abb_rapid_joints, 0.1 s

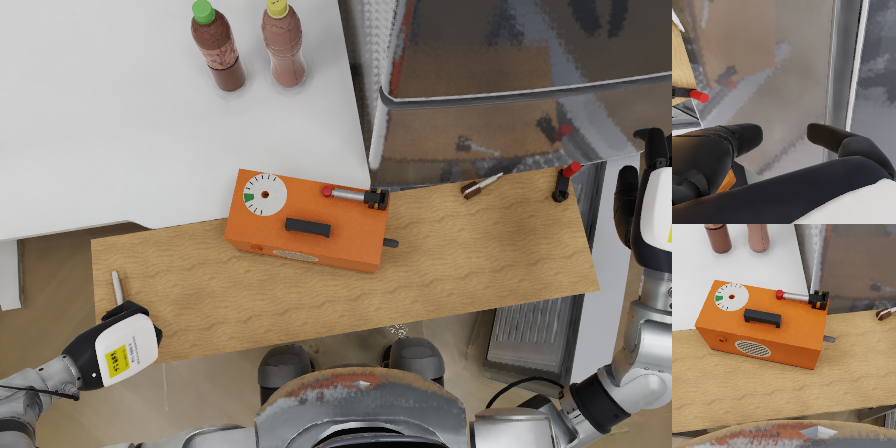R joints 9 -23 -60 -20 -55 -37 16, 318 -363 282, 80 -5 -60, 60 1 80, 38, tips -19 95 190, -19 148 198, -18 100 111, -38 101 108, -57 106 101. L joints 21 95 -52 21 85 15 67, 142 367 28, 26 28 -92, 25 -95 -21, 39, tips 10 95 192, 12 150 197, 12 102 112, 31 108 109, 50 113 101. Camera 117 22 891, 21 -1 -98, -5 -100 0
T_ROB_R: MoveAbsJ [8.9,-23.2,-60.4,-19.8,-54.8,-36.6,15.6], vmax, fine, tool0;
T_ROB_R: g_MoveTo 38.3;
T_ROB_R: Set_thumb [-18.6,95.4,190.3];
T_ROB_R: Set_index [-19.4,147.6,197.7];
T_ROB_R: Set_middle [-18.2,100.4,110.6];
T_ROB_R: Set_ring [-37.6,101.2,107.5];
T_ROB_R: Set_little [-56.7,105.7,101.2];
T_ROB_L: MoveAbsJ [21.3,95.4,-52.1,21.0,84.9,14.8,67.2], vmax, fine, tool0;
T_ROB_L: g_MoveTo 39.1;
T_ROB_L: Set_thumb [10.0,95.1,192.2];
T_ROB_L: Set_index [11.6,150.2,197.5];
T_ROB_L: Set_middle [12.4,102.3,112.4];
T_ROB_L: Set_ring [31.4,108.0,109.3];
T_ROB_L: Set_little [49.5,113.3,101.3];

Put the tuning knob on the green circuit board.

T_ROB_R: g_MoveTo 39.8;
T_ROB_R: Set_thumb [-18.6,95.9,190.1];
T_ROB_R: Set_index [-19.4,146.7,197.4];
T_ROB_R: Set_middle [-18.3,100.3,110.8];
T_ROB_R: Set_ring [-37.6,101.3,107.4];
T_ROB_R: Set_little [-56.8,105.6,101.4];
T_ROB_L: MoveAbsJ [18.9,93.4,-51.6,23.7,85.4,11.9,67.8], vmax, fine, tool0;
T_ROB_L: g_MoveTo 46.2;
T_ROB_L: Set_thumb [10.0,95.2,192.1];
T_ROB_L: Set_middle [12.3,102.3,112.3];
T_ROB_L: Set_ring [31.4,108.0,109.2];
